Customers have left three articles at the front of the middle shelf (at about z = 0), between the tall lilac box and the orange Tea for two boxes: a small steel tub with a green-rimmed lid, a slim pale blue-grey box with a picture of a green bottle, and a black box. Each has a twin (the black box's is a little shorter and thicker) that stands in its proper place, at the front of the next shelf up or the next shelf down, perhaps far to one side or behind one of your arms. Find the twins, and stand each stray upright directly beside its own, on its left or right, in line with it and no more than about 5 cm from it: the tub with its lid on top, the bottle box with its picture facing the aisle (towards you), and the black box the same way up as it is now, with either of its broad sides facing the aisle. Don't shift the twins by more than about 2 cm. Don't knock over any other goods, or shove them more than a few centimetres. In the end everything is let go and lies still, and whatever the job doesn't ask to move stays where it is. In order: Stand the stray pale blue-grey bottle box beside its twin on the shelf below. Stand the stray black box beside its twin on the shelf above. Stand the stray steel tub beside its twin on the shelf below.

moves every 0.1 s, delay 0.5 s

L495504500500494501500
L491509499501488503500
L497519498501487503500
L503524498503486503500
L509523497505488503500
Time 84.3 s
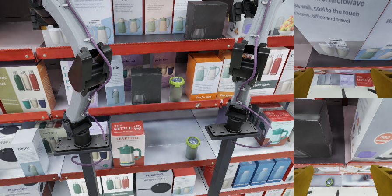C533 R601551476489552585599495515093 L427554447488555582599498516093

L509521499507489503500
L505517502509489502500
L504518506510489501500
L503515507513488500500
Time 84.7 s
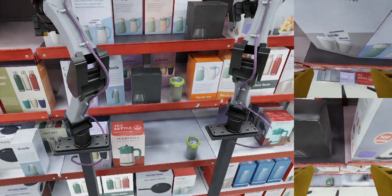C533 R601551476489552585599495515093 L429563447484560578598498521093

L504512508516489499500
L504511510519488498500
L506511512522488496500
L509513513523489495500
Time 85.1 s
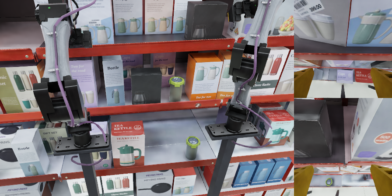C533 R601551476489552585599495515093 L438574446485560579598501518093

L509514512523489494500
L506510511522489493500
L508510510521489492500
L511511509519490492500
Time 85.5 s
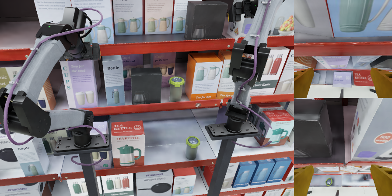C533 R601551476489552585599495515093 L445585448487553584599501515093

L516515509518493492500
L509507507514492492500
L510508507514491493500
L514509507514491493500
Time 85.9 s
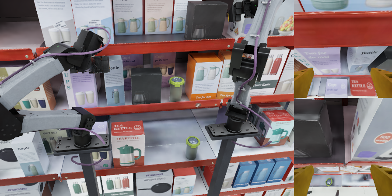C533 R601551476489552585599495515093 L451595450487541590599499515093

L521521507512493496500
L522525507511491498500
L523523508513490498500
L519516507513490497500
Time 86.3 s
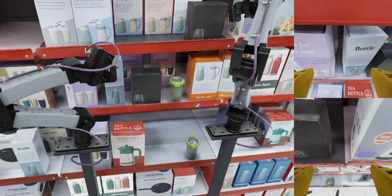C533 R601551476489552585599495515093 L457602452487532594599494516093

L515513507513490497500
L511507507513491496500
L510507507512492497500
L505503504510493497500
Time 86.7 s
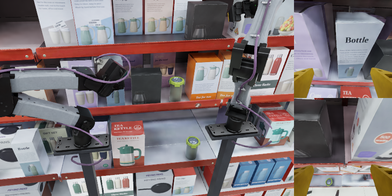C533 R601551476489552585599495515093 L466614454483526595598498518093

L503500505510494497500
L501498506509494497500
L499501506508494500500
L498499505506494501500
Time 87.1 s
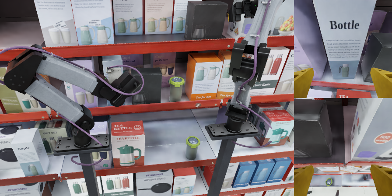C533 R601551476489552585599495515093 L471622456477519595597501523093

L494499504505494501500
L490499504504494502500
L488502503504494504500
L488504503503494505500
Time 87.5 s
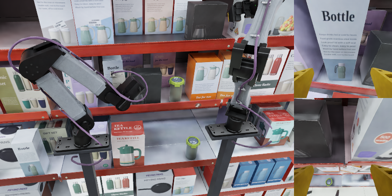C533 R601551476489552585599495515093 L474624458475515596597499525093

L489503503502494505500
L491499502503495503500
L492498501502495503500
L492498500502496503500
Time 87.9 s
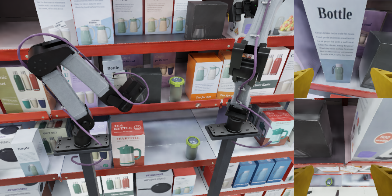C533 R601551476489552585599495515093 L474626459473513595596498527093

L492498499502496503500
L492498500502496503500
L491499499502496503500
L491499499501496504500
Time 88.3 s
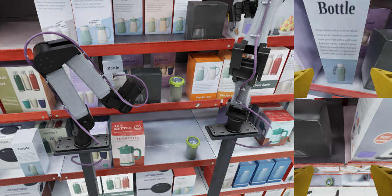C533 R601551476489552585599495515093 L473627460472512595596499528093

L491500499501496504500
L491500499501496504500
L491500499501496504500
L491500499501496504500
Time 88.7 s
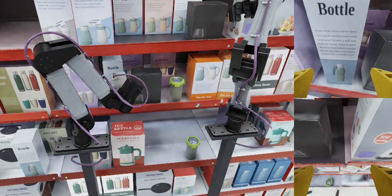C533 R601551476489552585599495515093 L474626460472512595596498528093

L491500499501496504500
L491500499501496504500
L492500499501496503500
L495500499501497502500
L497500500
hold
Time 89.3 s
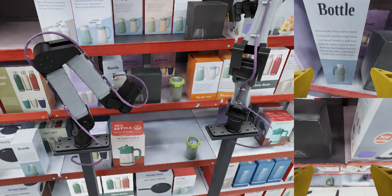C533 R601551476489552585599495515093 L473626460472511595596499529093

hold
hold
hold
L499500505500497500500
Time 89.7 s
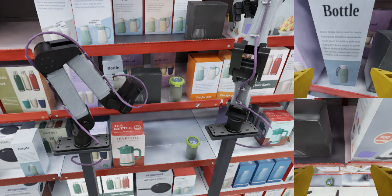C533 R601551476489552585599495515093 L472626460469510594595501531093

L500500511500495500500
L501499514501495500500
L504494517502496498500
L507490518504498496500
L508489517504499495500
L510490514503502495500
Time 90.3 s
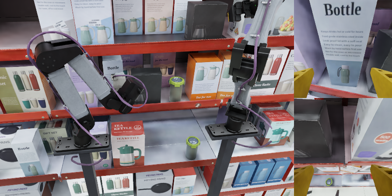C533 R601551476489552585599495515093 L470628461465510593594504534093

L509491512502503495500
L507493512502504495500
L506496510501504496500
L504497508501505497500
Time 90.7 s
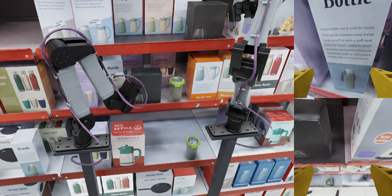C533 R601551476489552585599495515093 L468629465459508591591506541093

L501498506501507498500
L502499505500506498500
L504499505500505498500
L507498505501505497500
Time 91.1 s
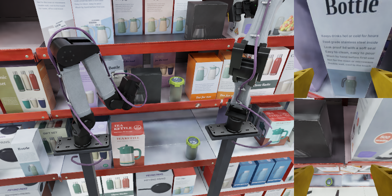C533 R601551476489552585599495515093 L468627467458507591591503542093

L507498504501505497500
L507498503501504497500
L507499503500504498500
L507499503500504498500
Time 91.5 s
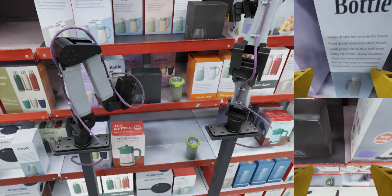C533 R601551476489552585599495515093 L466627468460507591591504540093

L507499503500504498500
L507499503500504498500
L507499503500504498500
L507499503500504498500
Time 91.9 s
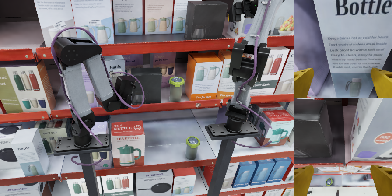C533 R601551476489552585599495515093 L466627468460507591592503540093

L506499503500504498500
L505498502501503498500
L504498502
L502498501
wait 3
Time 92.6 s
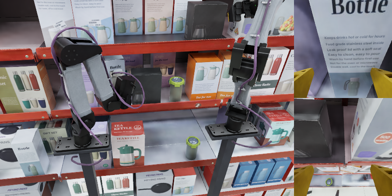C533 R601551476489552585599495515093 L467627469463508592593503537093

hold
L504502501499502500500
L507504502498504499500
L507504502498504499500
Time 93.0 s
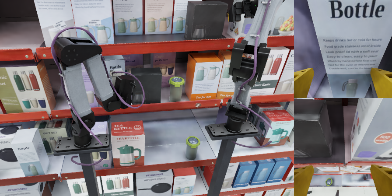C533 R601551476489552585599495515093 L468626469463507593593501537093

L509503503498506501500
L509503503497506502500
L509502504497506503500
L508500504498506503500
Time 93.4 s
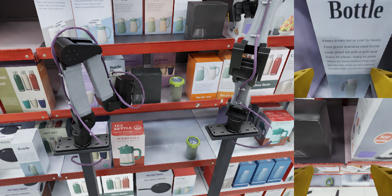C533 R601551476489552585599495515093 L468626469465507593594501535093

L507500503498505503500
L507499502499504502500
L507500501499504501500
L507500501499504501500
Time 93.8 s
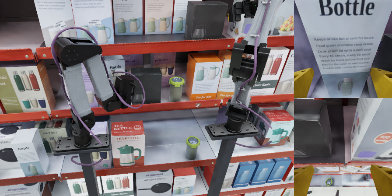C533 R601551476489552585599495515093 L470627470469508595595501531093

L507500501499504500500
L507500501499504500500
L507500501499504500500
L507500501499504500500
